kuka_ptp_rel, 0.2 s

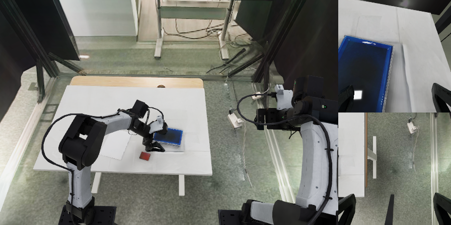R joints -12 77 97 -84 -6 -11, 274 -349 305, 45 1 -90, 1 -100 -1, 98. L joints -24 117 71 -27 48 54, 319 29 46, -13 -76 -64, -98 1 18, 97. Camera -109 -2 903, 57 1 -82, 3 -100 1

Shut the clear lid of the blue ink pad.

L: PTP_REL {A1 -0.12, A2 0.08, A3 0.30, A4 -0.43, A5 -0.37, A6 0.18}
L: GRIP(97.9)
